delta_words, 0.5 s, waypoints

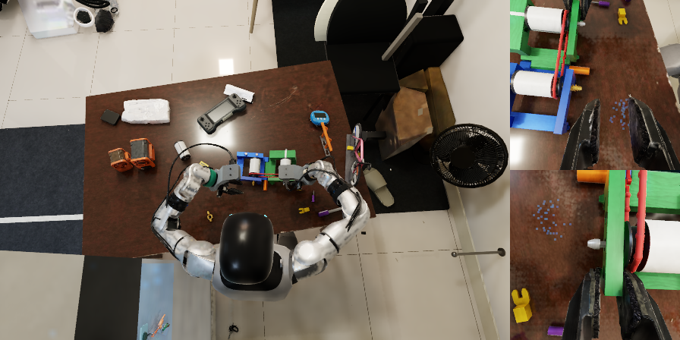R 129 1023 291, -45 89 3, 8 0 100, 12. L -64 938 241, 76 64 -11, -8 -7 -99, 27. Camera 1078, -1 95 31, 100 1 0

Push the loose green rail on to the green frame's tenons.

R right 2 down 7 tipleft 4 close 12 L right 0 tipaway 0 open 1
